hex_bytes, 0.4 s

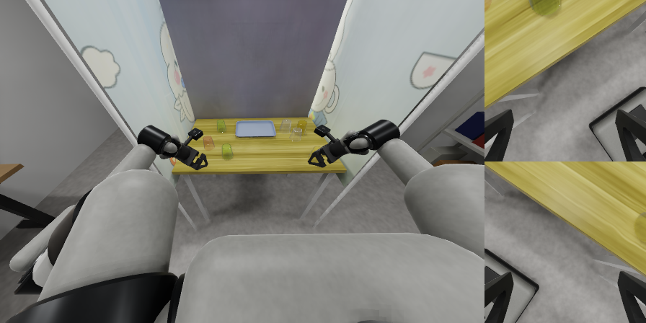R 316 440 444, -29 85 43, 82 -1 57, 89. L -204 442 441, 30 85 43, 82 0 -57, 89. Base. Camera 626, -2 72 70, 100 2 0

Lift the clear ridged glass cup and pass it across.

80080080080080080001B8008008008008008000228F3800800
